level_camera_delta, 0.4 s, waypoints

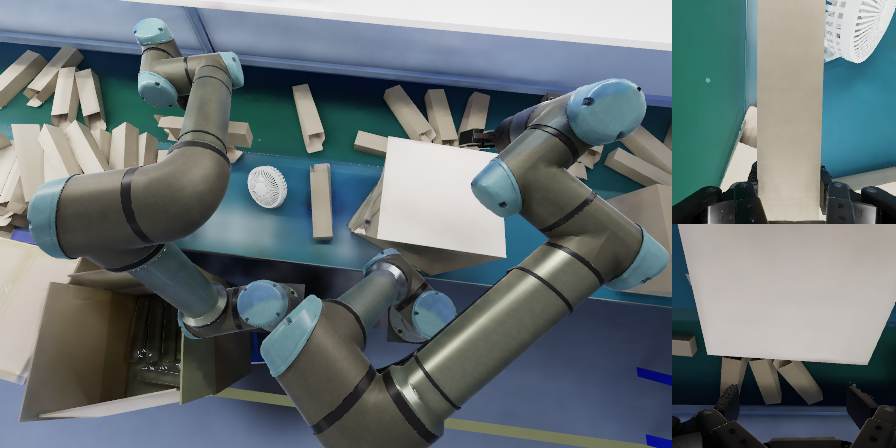R 344 537 388, 5 88 48, -100 1 9, 88. L -420 764 606, -1 100 -7, -9 -7 -99, 45. Camera 972, 1 94 34, 100 -1 0

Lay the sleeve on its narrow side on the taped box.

R444512497492533508500 L455444393500496499499
